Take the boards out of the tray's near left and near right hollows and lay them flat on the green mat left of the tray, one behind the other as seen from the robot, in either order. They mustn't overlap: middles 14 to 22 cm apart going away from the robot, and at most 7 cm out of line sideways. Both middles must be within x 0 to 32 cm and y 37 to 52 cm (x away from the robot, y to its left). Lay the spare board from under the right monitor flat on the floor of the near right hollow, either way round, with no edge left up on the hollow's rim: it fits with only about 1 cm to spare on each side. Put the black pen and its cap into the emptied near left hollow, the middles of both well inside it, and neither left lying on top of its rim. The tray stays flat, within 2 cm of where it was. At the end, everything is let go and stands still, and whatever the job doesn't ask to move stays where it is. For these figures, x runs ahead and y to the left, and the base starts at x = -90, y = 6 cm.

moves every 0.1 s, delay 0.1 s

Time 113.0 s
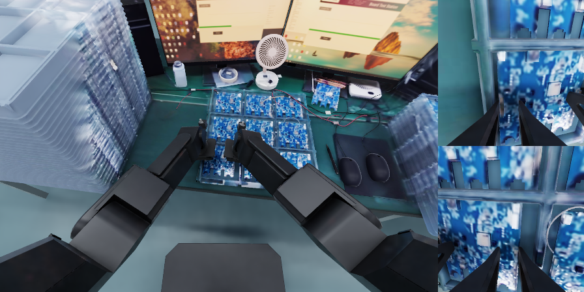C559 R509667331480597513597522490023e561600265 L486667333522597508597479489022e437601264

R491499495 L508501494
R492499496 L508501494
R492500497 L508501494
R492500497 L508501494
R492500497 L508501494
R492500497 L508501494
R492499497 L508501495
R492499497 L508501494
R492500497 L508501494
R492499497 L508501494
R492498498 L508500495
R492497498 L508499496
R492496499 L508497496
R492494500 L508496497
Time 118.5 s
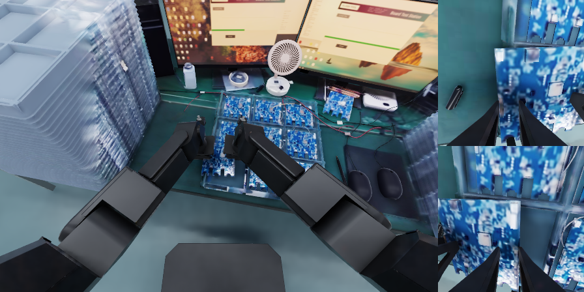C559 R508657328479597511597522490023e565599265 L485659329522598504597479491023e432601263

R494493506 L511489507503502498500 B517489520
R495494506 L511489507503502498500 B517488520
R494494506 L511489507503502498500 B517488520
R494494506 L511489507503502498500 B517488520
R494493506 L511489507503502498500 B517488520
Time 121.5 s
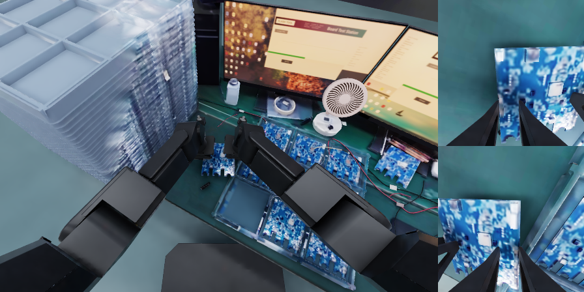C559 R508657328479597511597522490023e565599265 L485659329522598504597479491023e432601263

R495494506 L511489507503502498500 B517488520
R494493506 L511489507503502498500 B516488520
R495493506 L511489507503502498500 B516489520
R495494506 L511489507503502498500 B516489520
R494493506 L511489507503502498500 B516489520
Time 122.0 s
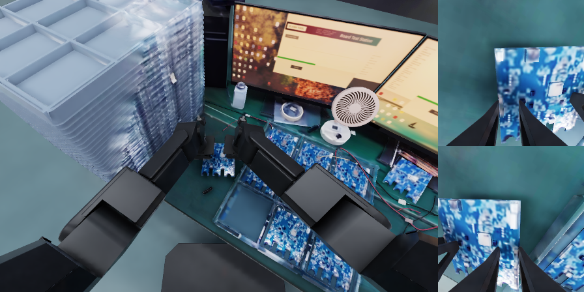C559 R508657328479597511597522490023e565599265 L485659329522598504597479491023e432601263

R494493506 L511489507503502498500 B516488520
R494493506 L511489507503502498500 B517488520
R494493506 L511489507503502498500 B517488520
R495494506 L511489507503502498500 B517488520
R495494506 L511489507503502498500 B512491514
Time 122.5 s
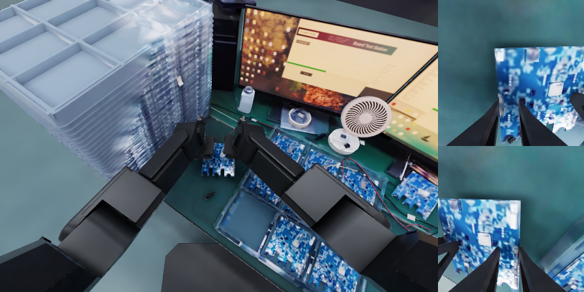C559 R508657328479597511597522490023e565599264 L485659329522598504597479491023e432601263

R495494506 L511489507503502498500 B508493508
R495494506 L511489507503502498500 B504496504
R495493506 L511489507503502498500
R495494506 L511489507503502498500
R494493506 L511489507503502498500
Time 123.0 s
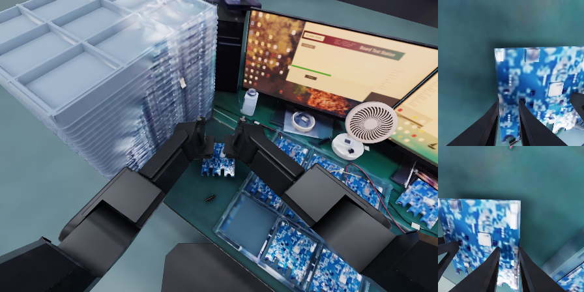C559 R508657328479597511597522490023e564599265 L485659329522598504597479491023e433600264

R497498512501501500500 L513493514503503498500
R500502519 L516497522503504498500
R502508523501503501500 L518504527501504499500
R503512521500504501500 L519508524501504499500
R501511514499503501500 L517507516500503499500
R497510508 L513509508
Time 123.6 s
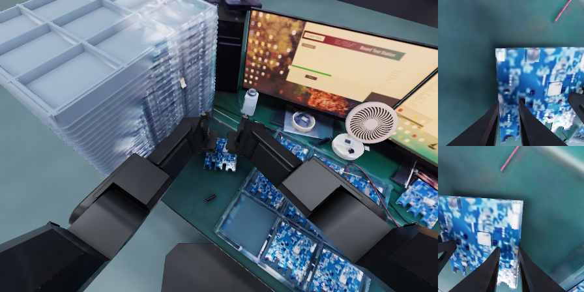C559 R511662335480597512597522488023e563598268 L489663337522597505597479485023e437597270

R495510505 L511508506
R494509504 L510507504
R494505504 L511502505
R495502505 L511499506
R495502507 L511498507
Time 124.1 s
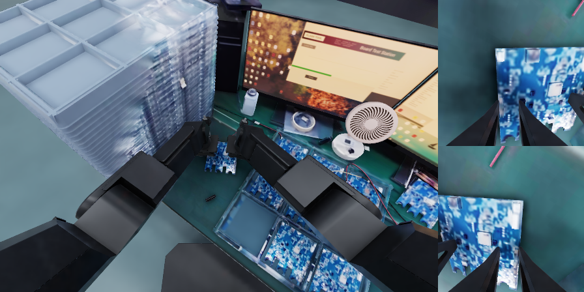C559 R511668335480597512597522488023e561597269 L489669337522597504597479485023e439597272

R495501506 L511497507
R495500505 L511497506
R495501505 L512498506
R495501505 L512499505
R494501505 L512500504
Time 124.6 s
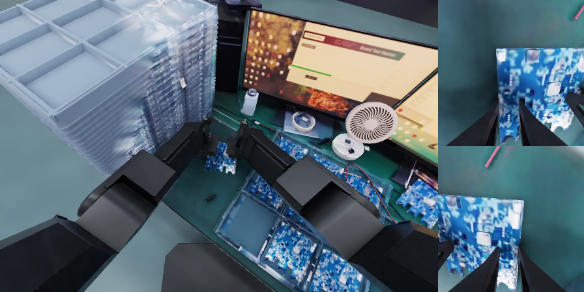C559 R511669336480597512597522488023e560597269 L489669338522597505597479485023e440596273

R494500504 L511500502
R494499502 L511499501
R494499502 L511498501
R494499502 L511498501
R494499502 L511498501
R494499502 L511498501
R494499502 L511498501
R494499502 L511498501
R494499502 L511498501
R494499502 L511498501
R494499502 L511498501
R494499502 L511498501
R494499502 L511498501
R494499502 L511498501
R494499502 L511498501
R498500501500501501506 L508498502500501498527
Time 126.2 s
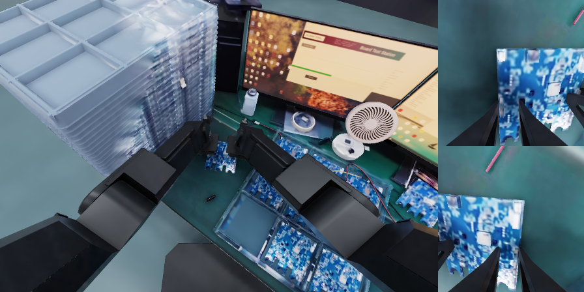C559 R511669336479597513597522488023e560597270 L489669339522597506597479485023e440596274

R503500501500501501506 L504499502500501498527
R508502500 L496501503501500500515
R514501501 L487503504
R517501501 L484504504
R518503500 L485504503
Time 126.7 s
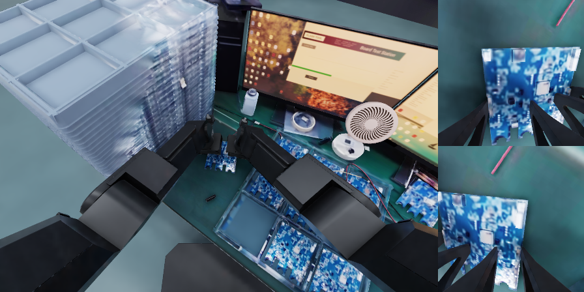C559 R511668337477596514596524490028e561597270 L492669339526596506595476482049e441596274

R519506499 L484504503
R520507499498503498500 L483504503
R519505499498503498500 L483502503499498502500
R518503499499503498500 L482501503499498502500
R519500500500503498500 L481498504500498502500
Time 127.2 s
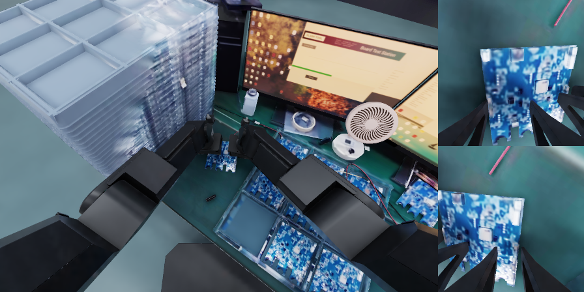C559 R512667337477596514596525490028e563597269 L492669339527596506595475481049e440596274

R519498499 L480495504500498503500
R518495499 L481491504501498502500
R518493500 L486487504
R517488501 L489482504
R516484501 L488478505
